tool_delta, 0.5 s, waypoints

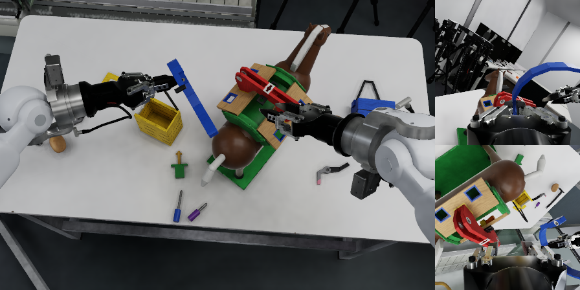R 105 749 355, -60 59 55, -80 -38 -46, 41. L -75 754 421, 95 12 30, 32 -53 -79, 6. Camera 1081, 0 94 35, 100 0 0

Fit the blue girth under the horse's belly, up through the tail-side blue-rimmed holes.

R513529500503489540501 L484495496496527465494
